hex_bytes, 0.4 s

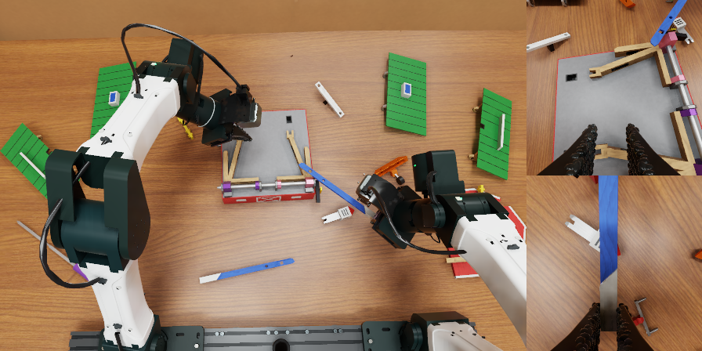R 232 711 170, -26 95 20, 60 0 80, 11. L -36 664 346, 70 71 1, -7 8 -99, 23. Camera 789, 0 94 35, 100 0 0

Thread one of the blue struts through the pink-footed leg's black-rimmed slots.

70A83B866850745880FFF7ED80F8117FC8057F8C19
